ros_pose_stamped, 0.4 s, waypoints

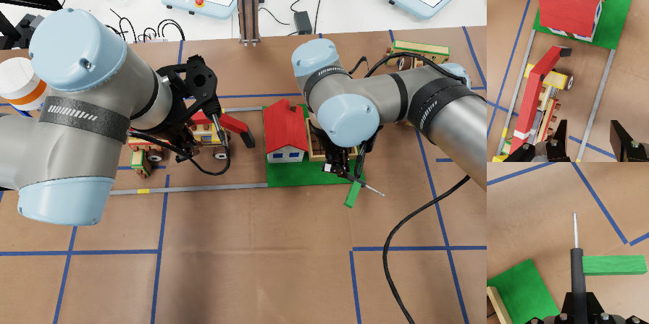R 472 -219 134, -31 -32 -89, -87 47 13, 14. L 479 103 318, 24 -15 -96, -93 -32 -19, 42. Camera 192 -19 828, 41 5 -91, 0 -100 -5
right_pose: {position: {x: 0.4723, y: -0.2189, z: 0.1342}, orientation: {x: 0.511, y: -0.829, z: 0.059, w: 0.221}}
right_gripper: {position: 0.0136}
left_pose: {position: {x: 0.4786, y: 0.1031, z: 0.3178}, orientation: {x: -0.799, y: 0.583, z: -0.144, w: 0.013}}
left_gripper: {position: 0.0419}

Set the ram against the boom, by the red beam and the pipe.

right_pose: {position: {x: 0.4801, y: -0.0924, z: 0.2026}, orientation: {x: 0.382, y: -0.895, z: -0.051, w: 0.226}}
right_gripper: {position: 0.0000}
left_pose: {position: {x: 0.4013, y: 0.0033, z: 0.2748}, orientation: {x: -0.822, y: 0.501, z: -0.270, w: -0.026}}
left_gripper: {position: 0.0421}
